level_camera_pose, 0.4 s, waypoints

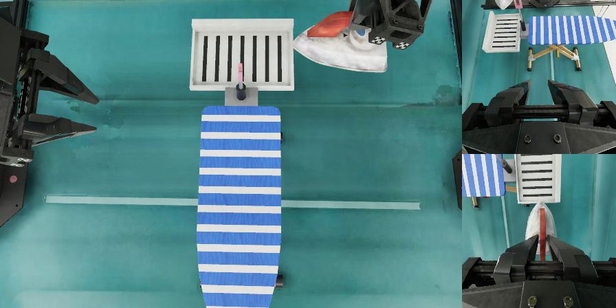R 149 510 322, -31 95 -1, 4 3 100, 10. L -187 533 203, 77 64 -1, -1 0 -100, 28. Camera 799, -1 96 27, 100 1 0
R537628330469595499504503600010 L453633301577564499499500400028

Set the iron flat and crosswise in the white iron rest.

R512626330467594499503503600000 L453633301577564499499500400030
